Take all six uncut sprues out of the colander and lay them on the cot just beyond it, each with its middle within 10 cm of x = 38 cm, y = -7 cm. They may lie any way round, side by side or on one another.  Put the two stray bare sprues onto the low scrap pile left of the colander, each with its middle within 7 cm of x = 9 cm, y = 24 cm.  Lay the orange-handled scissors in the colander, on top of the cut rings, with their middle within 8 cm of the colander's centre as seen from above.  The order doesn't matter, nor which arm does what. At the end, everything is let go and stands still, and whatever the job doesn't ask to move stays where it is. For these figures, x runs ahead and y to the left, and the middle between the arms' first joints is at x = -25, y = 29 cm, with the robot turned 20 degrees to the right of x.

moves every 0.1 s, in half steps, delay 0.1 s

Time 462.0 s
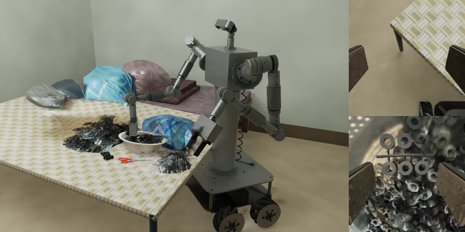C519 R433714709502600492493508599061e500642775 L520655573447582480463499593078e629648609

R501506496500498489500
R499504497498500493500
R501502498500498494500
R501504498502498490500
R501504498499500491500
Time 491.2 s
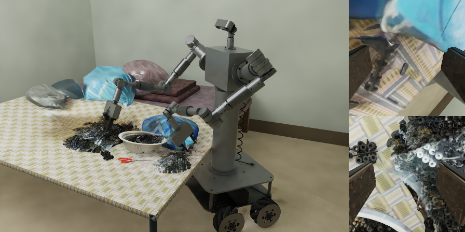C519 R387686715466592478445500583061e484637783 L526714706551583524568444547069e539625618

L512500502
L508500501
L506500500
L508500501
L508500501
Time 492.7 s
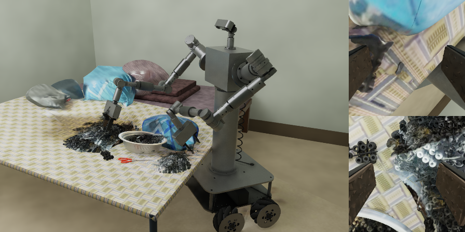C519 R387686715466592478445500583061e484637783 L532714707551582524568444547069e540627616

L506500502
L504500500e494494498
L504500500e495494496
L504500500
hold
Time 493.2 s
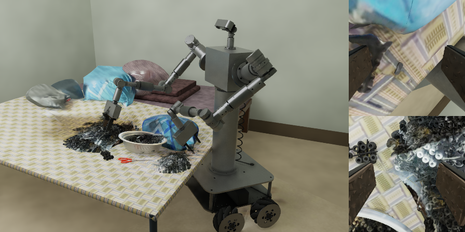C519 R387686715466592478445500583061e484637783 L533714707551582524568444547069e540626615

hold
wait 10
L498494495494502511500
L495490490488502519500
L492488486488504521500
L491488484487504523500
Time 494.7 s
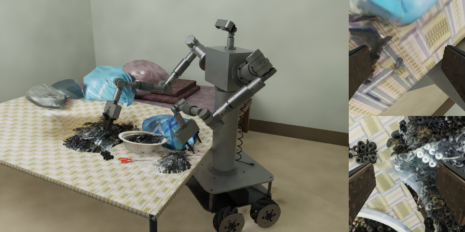C519 R387686715466592478445500583061e484637783 L533712706545588518572453550069e539625613

L493488485487502523500
L493490485488504521500
L490490486488504521500
L490488486487504523500
L492488486487504523500
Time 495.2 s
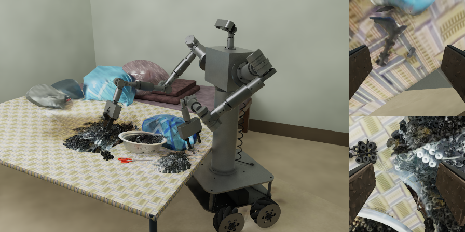C519 R387686715466592478445500583061e484637783 L532709702526596506581475553069e536622611

L492488486488504521500
L495494492493502512500
hold
hold
hold
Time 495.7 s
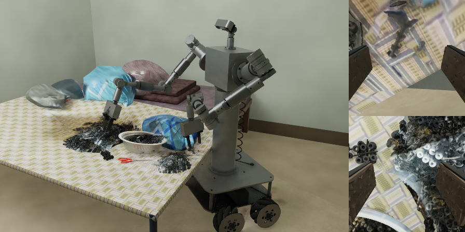C519 R387686715466592478445500583061e484637783 L531708700514599498584489553069e535621612

hold
L499502504e509512504
L499512508502502501500e536540507
L503522510e567568510
L510528502e585576517
L515530495499498497500e583566517
L513522494e559542514
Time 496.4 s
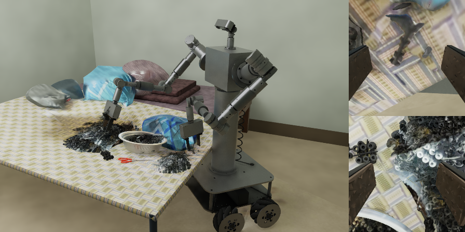C519 R387686715466592478445500583061e484637783 L530713699513599498585490552069e547632614

L508508497e524516505
L504502500
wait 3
L500502500500498500500
L502504501500496500500
L502504501
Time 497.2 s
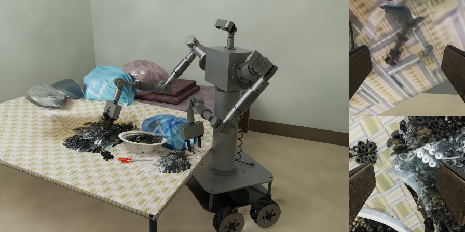C519 R387686715466592478445500583061e484637783 L531715699514599498584490554069e553637615

L502504501498496499500
L502504501
L502504501500498500500
L502504501500496500500
L502504501
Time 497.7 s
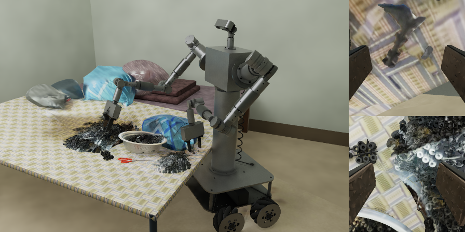C519 R387686715466592478445500583061e484637783 L532716699514599498582490556069e554637616

L502504501500496500500e491494496
L502504501e491494496
L500504500498498499500
L502504501498496499500
L501504498
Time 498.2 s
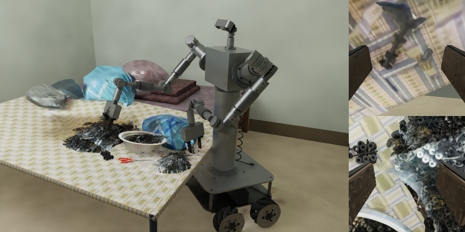C519 R387686715466592478445500583061e484637783 L532717699514599498580490559069e553637616

L501504498
L502504501
hold
L500502500
L500504500e491494495
L500506500e491494495
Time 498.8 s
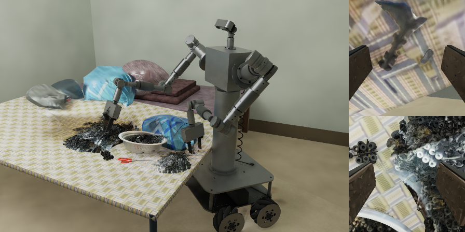C519 R387686715466592478445500583061e484637783 L533718699514599498580490560069e553637616

hold
L500502500
L502504501
L503504499
L501502498
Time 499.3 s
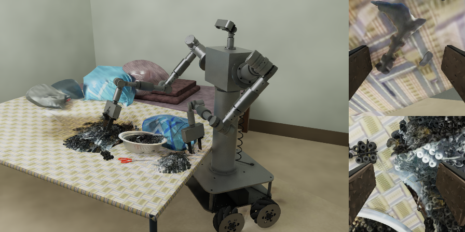C519 R387686715466592478445500583061e484637783 L533719699514599498580490560069e553636616

L500504500
L502506501
L502504501
hold
hold
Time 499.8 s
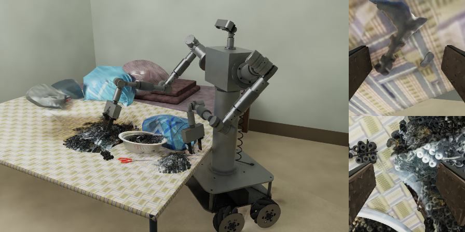C519 R387686715466592478445500583061e484637783 L533719699514599498580490560069e553636616

hold
L500498500
L500496500
hold
L500500500500500500495
L500502500500500500495
L500502500500500500492
L500500500500500500492
L500500500500500500492
L500500500500500500492
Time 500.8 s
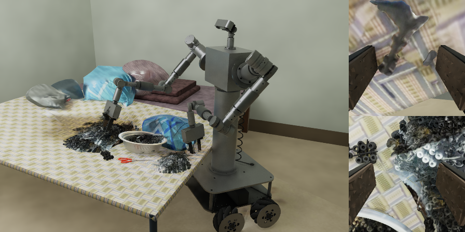C519 R387686715466592478445500583061e484637783 L533719699514599498580490560056e553636616

L502500501500500500492
L500500500500500500492
L500500500500500500495
hold
hold
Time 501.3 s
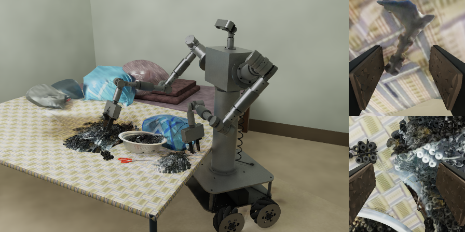C519 R387686715466592478445500583061e484637783 L532719699514599497580491560044e553636616

hold
hold
L502502501
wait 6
L500500500
hold
hold
L500498500
L498496499
hold
hold
hold
hold
hold
L500498500500500500508
L500494500500500500508
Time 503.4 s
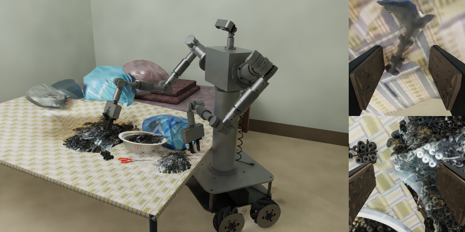C519 R387686715466592478445500583061e484637783 L532719699514599497580490560046e553636616

L500490500500500500514
L498488499500500500512
L496480500500500500509
L496474500500500500507
L496472500
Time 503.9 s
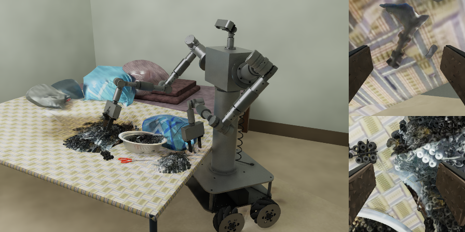C519 R387686715466592478445500583061e484637783 L532715699514599498580490559068e552636616

L496470500
L497482501
L497496501e490494498
Le493494497
hold
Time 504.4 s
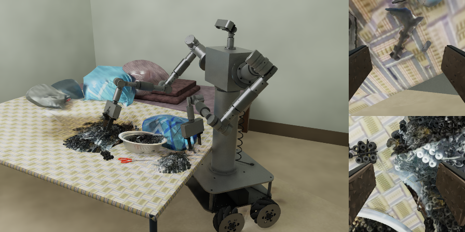C519 R387686715466592478445500583061e484637783 L532710700514599498580490560069e550635615

hold
hold
L502508501e508506501
L504524500e524516505
L504526500502502501500e528518504
L504512500e515510501
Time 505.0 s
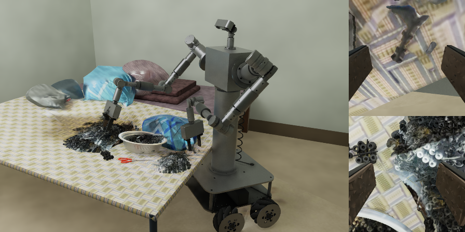C519 R387686715466592478445500583061e484637783 L532714699514599497580490559069e552636616

hold
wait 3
L501502503500498500500
L501504503
L501502503498496499500
L502502501
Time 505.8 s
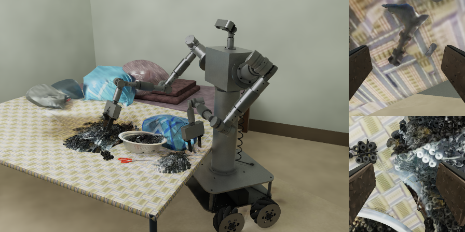C519 R387686715466592478445500583061e484637783 L532715699514599498579490560069e554637616

L502502501
L502504501499496502500
L501504503
Le490494498
L501502503500498500500e488494498
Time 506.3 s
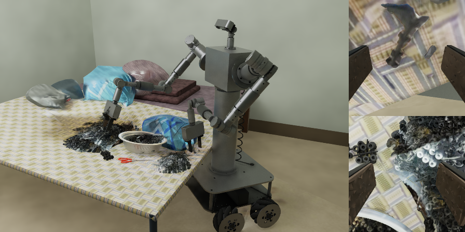C519 R387686715466592478445500583061e484637783 L533716700514599498578491562069e554637616

L501502503500496500500
L504504501
L502502501500498500500
L501502503500496500500
L501504503
